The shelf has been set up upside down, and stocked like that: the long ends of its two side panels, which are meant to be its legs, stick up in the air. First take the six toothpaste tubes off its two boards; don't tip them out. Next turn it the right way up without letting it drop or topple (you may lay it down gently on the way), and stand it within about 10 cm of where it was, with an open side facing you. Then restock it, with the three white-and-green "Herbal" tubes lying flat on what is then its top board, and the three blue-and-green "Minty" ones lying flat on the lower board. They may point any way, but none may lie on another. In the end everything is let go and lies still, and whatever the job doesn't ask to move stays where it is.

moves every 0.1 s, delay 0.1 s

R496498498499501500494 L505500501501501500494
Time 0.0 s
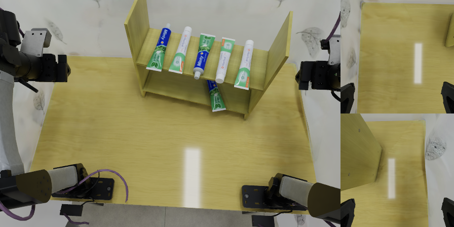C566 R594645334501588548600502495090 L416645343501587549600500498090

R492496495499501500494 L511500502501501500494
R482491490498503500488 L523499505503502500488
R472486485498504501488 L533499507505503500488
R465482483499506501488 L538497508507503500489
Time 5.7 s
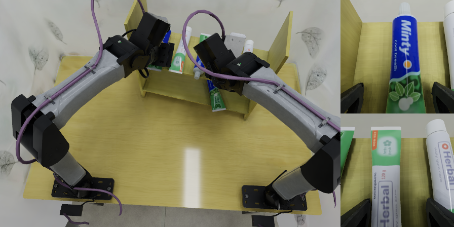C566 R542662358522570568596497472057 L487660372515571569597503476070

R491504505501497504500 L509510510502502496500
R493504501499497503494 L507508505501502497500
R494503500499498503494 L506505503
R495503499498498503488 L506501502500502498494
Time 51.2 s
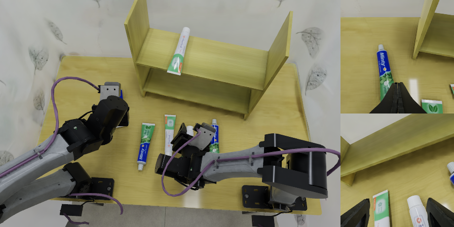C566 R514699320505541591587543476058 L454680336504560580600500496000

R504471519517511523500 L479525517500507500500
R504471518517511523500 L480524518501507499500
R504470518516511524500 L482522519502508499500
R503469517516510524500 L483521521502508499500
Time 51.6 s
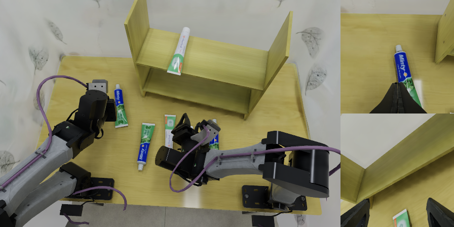C566 R514693326507529596573564476058 L442688343500560580600501500000

R504469516515510525500 L483521522502509499500
R504468515515510524500 L484519524504509499500
R502467515514509525500 L484518525505509498500
R503467514514509524500 L485516525506509498500
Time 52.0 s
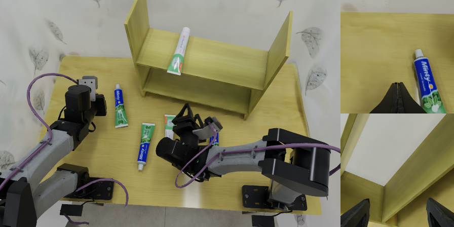C566 R514685332512516598551584481058 L430696351498561580600501501000

R503476509510506517500 L494508518506509498500
R503479508509506516500 L497505516506509499500
R503482507508505514500 L497505515506508499500
R503484508507505513500 L493510514504507499500
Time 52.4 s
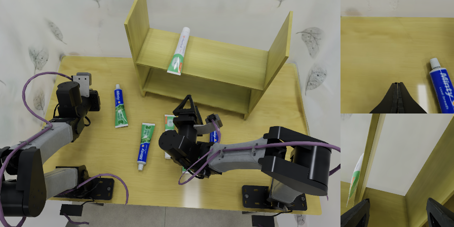C566 R514677336516508598532594488058 L424699358500558582600501499000

R503489506505504509500 L497507510503506498500
R502492505504503507500 L500501510505506498500
R500493505503503506500 L501498510505506498500
R500494505503503506500 L500500510504505499500
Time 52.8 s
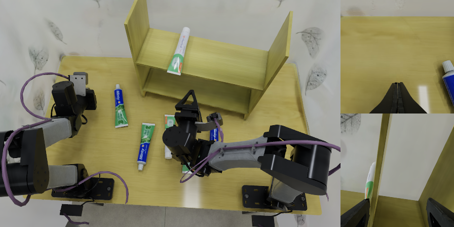C566 R515673337519504598521598492058 L419703361501557582600501498000

R499494505503502505500 L501500509503505499500
R498494504503502505500 L502500509503505499500
R498493504503501505500 L501500508503504498500
R498493505502501505500 L501501507503504498500
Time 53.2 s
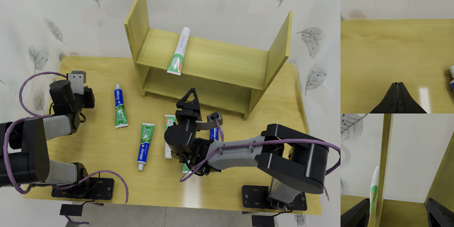C566 R515672338521502598515599495058 L417704363501556583600502498000

R497493505502501504500 L501501506502504498500
R497495504501501503500 L503500505502504498500
R497497503 L505499504502504498500
R497499503 L507499502501504498500
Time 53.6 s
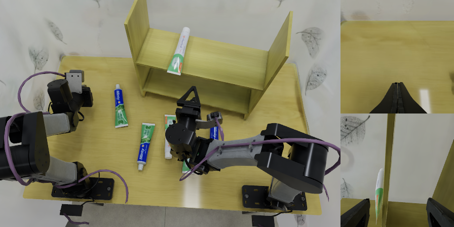C566 R515670339523501597511599496058 L415704365501555584600501498000

R498500502 L507500500501504498500
R497501502 L507500500501504499500
R497501502 L507501500500504499500
R497501502 L507501499500504498500
R497501502 L507502499500504498500
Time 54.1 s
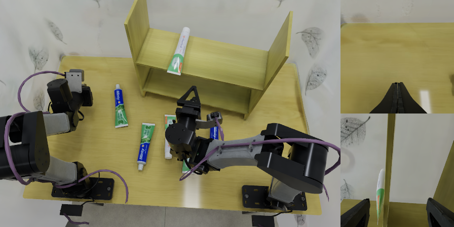C566 R515670339523501597510599497058 L416704366501554584600502498000

R497500502 L507502499500504498500
R497501502 L507502499500503498500
R498502502 L507502499500503498500
R499502502 L506502499500503498500
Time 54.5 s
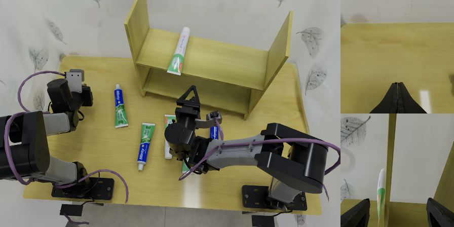C566 R515669339523501597510599497058 L416704366502554584600502497000

R499501502 L506502499500503498500
R498501501 L507502499500503498500
R498501501 L506502499500503498500
R498501501 L506502499500503498500
R498501501 L507502499500503498500
R498501501 L507502499500503498500
R498501501 L506502499500503498500
R498501501 L507502499500503498500
R498501501 L507502499500503498500
L506502499500503498500
L506502499500503498500
L507502499500503498500
L507502499500503498500
R499497502501500502500 L505502500500503498500
R499494503502501504500 L503503502500503498500
R500491503503502507500 L502504503500503498500
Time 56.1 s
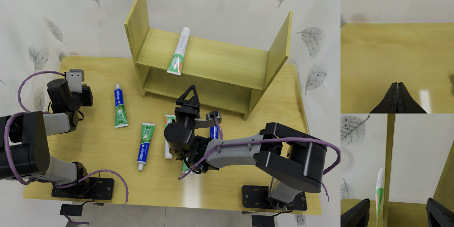C566 R514670339523501597510599496058 L416704366502554584600502497000

R500489503504502508500 L502504504501503498500
R500489503504502509500 L502503504501504498500
R501491502504502507500 L504502503501504498500
R502493501503502504500 L505500502502504499500
